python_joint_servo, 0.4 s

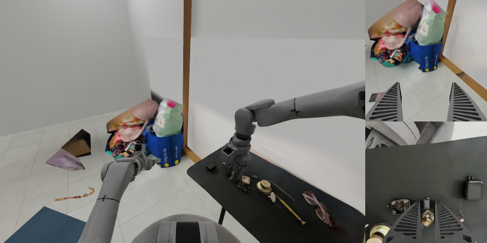R joints 29 -46 -125 -94 10 -8 60, 366 -217 16, 0 1 -100, 82 58 1, 32. L joints 66 0 -1 -101 -1 54 -1, 517 221 -32, 77 -3 -63, -1 -100 4, 119. Base. Camera -124 24 602, 87 0 -50, 0 -100 1
right.servo_j([0.503, -0.796, -2.188, -1.641, 0.173, -0.147, 1.045])
right.gripper.move(0.032)
left.servo_j([1.160, -0.008, -0.014, -1.762, -0.020, 0.937, -0.019])
left.gripper.move(0.119)
base.move(0.000, 0.000, 0.000)

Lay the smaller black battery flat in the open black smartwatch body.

right.servo_j([0.503, -0.790, -2.192, -1.632, 0.174, -0.144, 1.037])
right.gripper.move(0.034)
